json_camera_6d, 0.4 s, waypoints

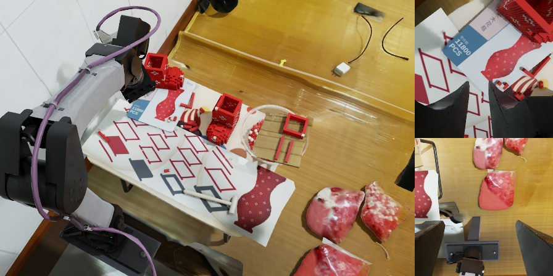R 355 82 510, 22 -1 97, 89 42 -20, 87. L -172 -114 825, -15 -4 99, 87 -47 11, 22. Camera 800, 1 -45 -89
{"right": {"position": [0.355, 0.082, 0.510], "rotation": [0.403, -0.909, -0.104, 0.887, 0.416, -0.199], "gripper": 0.087}, "left": {"position": [-0.172, -0.114, 0.825], "rotation": [-0.464, -0.880, -0.107, 0.873, -0.474, 0.113], "gripper": 0.022}}

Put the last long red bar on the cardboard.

{"right": {"position": [0.355, 0.082, 0.510], "rotation": [0.403, -0.909, -0.105, 0.887, 0.416, -0.199], "gripper": 0.087}, "left": {"position": [-0.286, -0.032, 0.852], "rotation": [-0.678, -0.726, -0.117, 0.681, -0.679, 0.274], "gripper": 0.023}}
